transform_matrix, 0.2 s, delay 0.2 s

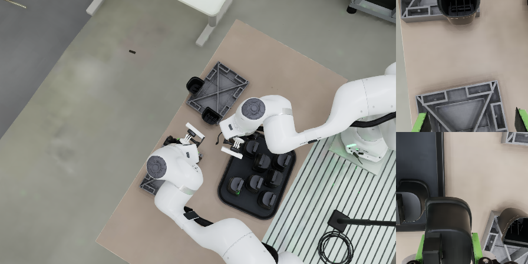R 481 -54 180, 1 0 -100, 99 13 1, 46. L 626 92 180, -4 -43 -90, -100 9 0, 88. Camera 465 289 1528, 11 -19 -97, -86 -51 0
right matrix: -0.128 0.992 0.007 0.481 0.992 0.128 0.000 -0.054 -0.001 0.007 -1.000 0.180; gripper: 0.046
left matrix: -0.083 -0.996 -0.037 0.626 -0.899 0.091 -0.429 0.092 0.430 -0.003 -0.903 0.180; gripper: 0.088

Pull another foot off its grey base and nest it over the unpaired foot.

right matrix: -0.143 0.990 0.007 0.419 0.990 0.143 0.008 -0.064 0.007 0.009 -1.000 0.170; gripper: 0.006
